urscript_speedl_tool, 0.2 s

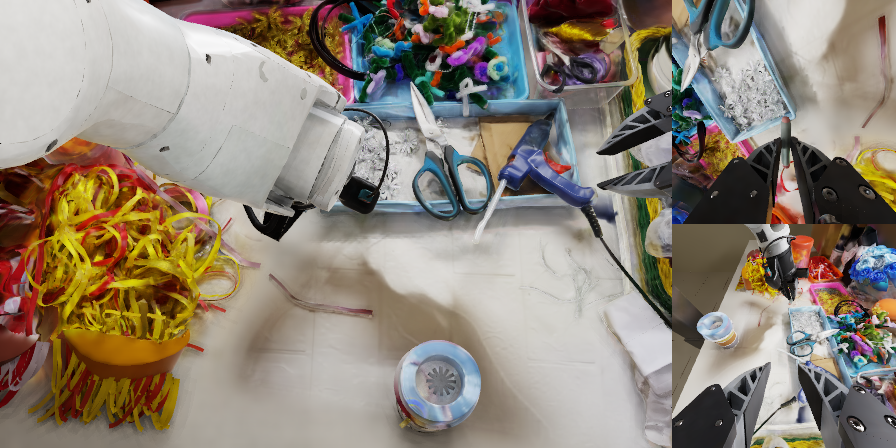R 268 600 299, -67 74 3, 5 0 100, 32. L -38 738 349, -1 95 30, -43 27 -86, 9. Camera 812, 0 93 37, 100 0 0

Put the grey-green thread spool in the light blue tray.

speedl(in_tool([0.000, 0.000, 0.000, 0.00, 0.00, 0.00]), a=5) # right
rq_move(151) # right
speedl(in_tool([0.120, -0.178, 0.050, 0.21, 0.31, 1.03]), a=5) # left
rq_move(255) # left
